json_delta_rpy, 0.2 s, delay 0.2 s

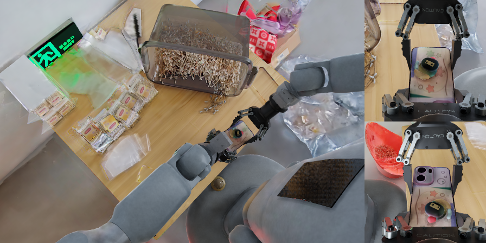R 221 -145 61, 13 69 -71, 98 -18 0, 75. L 228 -104 62, -10 -57 -82, -99 17 0, 76. Camera 220 135 994, 18 -19 -97, -71 -70 0

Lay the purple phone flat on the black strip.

{"right": {"grip": 0.61}, "left": {"grip": 0.57}}
